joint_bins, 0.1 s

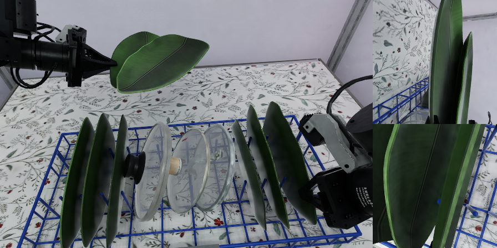R joints 46 64 43 -38 3 29, 201 -203 128, 41 33 -85, 32 -92 -20, 2. L joints -14 121 99 -16 50 -53, 500 142 207, 30 -87 -39, 2 -40 92, 2. Camera 37 -11 486, 69 -1 -73, -6 -100 -3

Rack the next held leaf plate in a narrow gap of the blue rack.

128 127 126 130 129 128 0 128 128 128 128 128 128 0
